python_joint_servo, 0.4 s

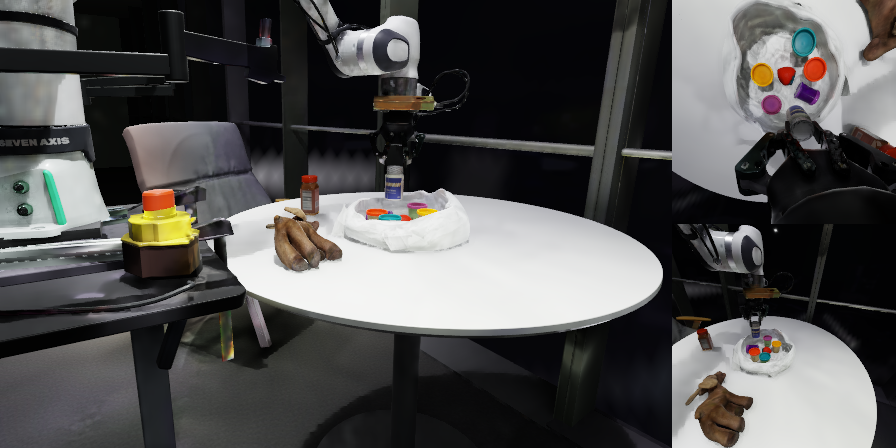R joints 7 51 9 -78 -9 129 -40, 707 178 142, -2 0 -100, -85 52 1, 40. Camera 95 -754 296, 42 87 -26, 90 -43 0
arm.servo_j([0.120, 0.892, 0.164, -1.370, -0.166, 2.254, -0.703])
arm.gripper.move(0.040)

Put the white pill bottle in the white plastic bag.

arm.servo_j([0.126, 1.016, 0.151, -1.310, -0.183, 2.339, -0.696])
arm.gripper.move(0.000)
